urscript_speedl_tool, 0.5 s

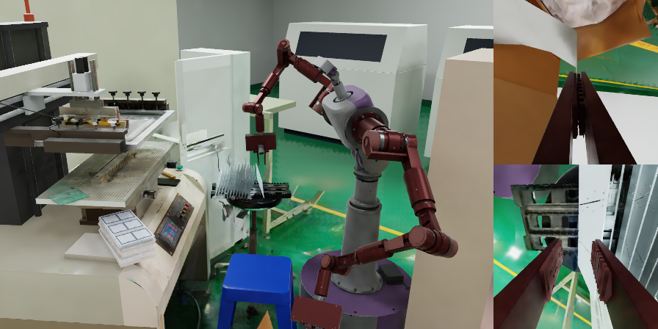R 82 800 2227, 6 100 0, -100 6 1, 26. L 208 1068 1139, -26 73 -63, 93 0 -38, 0. Camera 822, 0 34 94, 100 0 0

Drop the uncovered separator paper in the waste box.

speedl(in_tool([0.000, 0.000, 0.000, 0.00, 0.00, 0.00]), a=5) # right
rq_move(184) # right
speedl(in_tool([-0.037, 0.033, 0.025, -0.08, -0.11, 0.05]), a=5) # left
rq_move(255) # left
